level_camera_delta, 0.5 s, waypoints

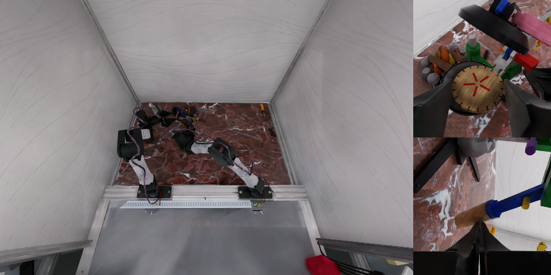R -83 909 609, 6 29 96, 4 -96 29, 0. L -222 796 640, 84 0 54, 54 2 -84, 56. Camera 964, 1 86 51, 100 -1 0

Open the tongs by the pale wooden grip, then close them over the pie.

L504495513503498501459
